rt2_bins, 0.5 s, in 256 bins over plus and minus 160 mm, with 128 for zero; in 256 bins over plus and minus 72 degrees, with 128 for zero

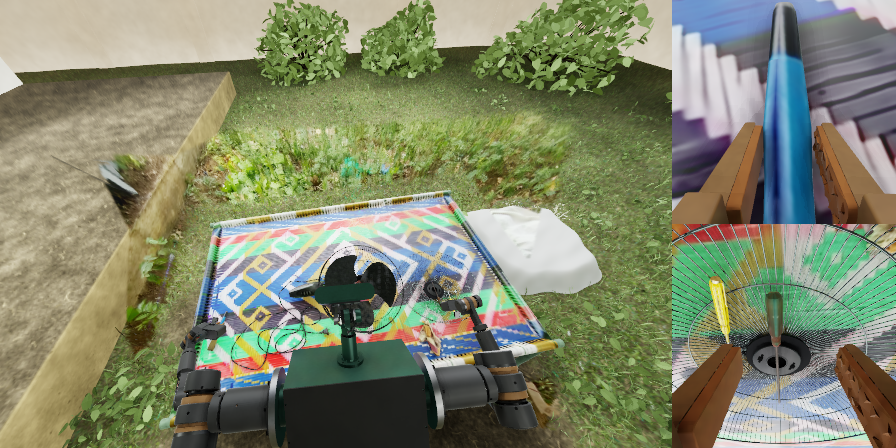R 422 -573 159, 35 -1 -94, -1 100 -1, 38. L 506 684 16, 63 -14 -76, -22 -98 0, 21. Camera -115 33 1442, 68 -3 -73, -8 -100 -3

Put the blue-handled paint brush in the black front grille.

0 106 160 143 134 126 127 52 113 117 180 124 127 129 255
